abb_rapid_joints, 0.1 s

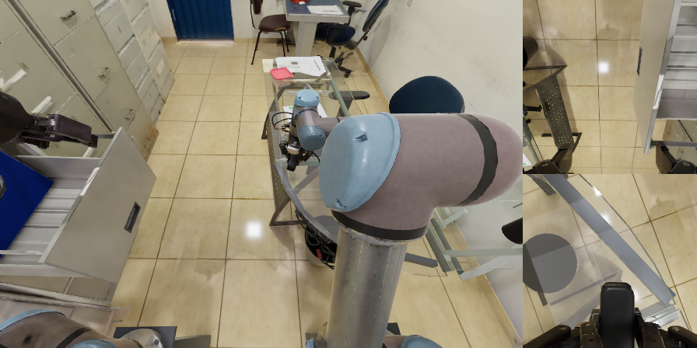R joints 91 -55 92 -127 -89 24, 654 -154 24, 1 1 -100, 38 93 1, 37. L joints 71 -127 112 -101 -82 -16, 370 358 430, 47 -1 -88, 1 100 -1, 88. Camera 75 -4 732, 58 -1 -81, -1 -100 1
T_ROB_R: MoveAbsJ [91.3,-54.8,92.0,-127.0,-89.5,24.2], vmax, fine, tool0;
T_ROB_R: g_MoveTo 37.3;
T_ROB_L: MoveAbsJ [71.4,-126.7,111.6,-101.4,-82.4,-15.7], vmax, fine, tool0;
T_ROB_L: g_MoveTo 87.5;

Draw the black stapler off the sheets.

T_ROB_R: MoveAbsJ [91.5,-55.5,93.1,-127.5,-89.5,24.4], vmax, fine, tool0;
T_ROB_R: g_MoveTo 0.4;
T_ROB_L: g_MoveTo 87.6;
